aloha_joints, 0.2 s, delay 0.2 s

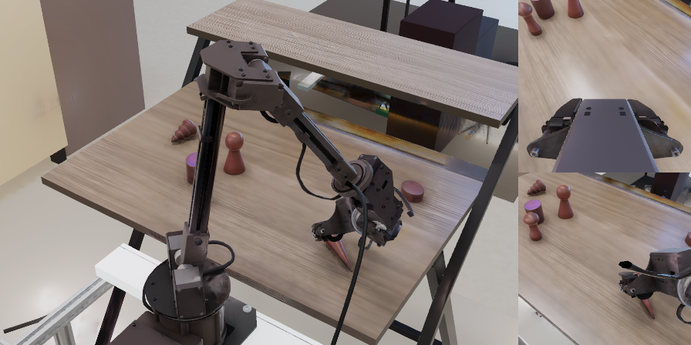R joints -45 10 43 55 63 -138, 239 -84 41, 41 59 -70, 82 -58 0, 50. Camera -452 -395 680, 68 44 -59, 54 -84 0
[-0.782, 0.166, 0.742, 0.969, 1.095, -2.410, 1.00]

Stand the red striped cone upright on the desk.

[-0.770, 0.205, 0.755, 0.995, 1.042, -2.460, 1.00]
